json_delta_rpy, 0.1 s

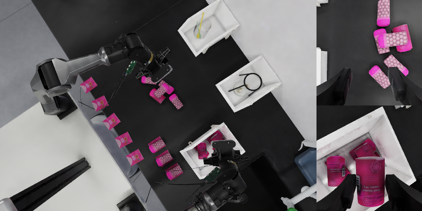R 478 -283 134, 30 10 -95, 87 -44 22, 41. L 455 140 150, 25 -29 -93, -97 -5 -24, 51. Camera 336 -26 935, 4 6 -100, 82 -57 0

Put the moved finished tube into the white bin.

{"right": {"position": {"x": 0.3, "y": 0.6, "z": -0.1}, "grip": 0.31}, "left": {"grip": 0.53}}
